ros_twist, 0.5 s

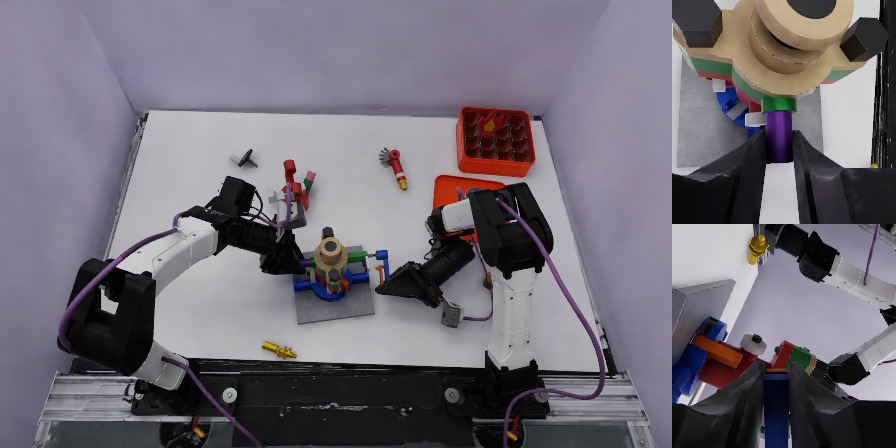R 194 -89 86, -57 79 -22, -45 -8 89, 15. L 240 81 121, -4 -87 -49, -95 -12 29, 17. Camera -166 15 965, 51 0 -86, 0 -100 0

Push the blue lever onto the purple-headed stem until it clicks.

right_twist: {linear: {x: -0.002, y: 0.009, z: 0.001}, angular: {x: 0.00, y: 0.00, z: 0.00}}
right_gripper: {position: 0.000}
left_twist: {linear: {x: 0.000, y: 0.000, z: 0.000}, angular: {x: 0.00, y: 0.00, z: 0.00}}
left_gripper: {position: 0.000}
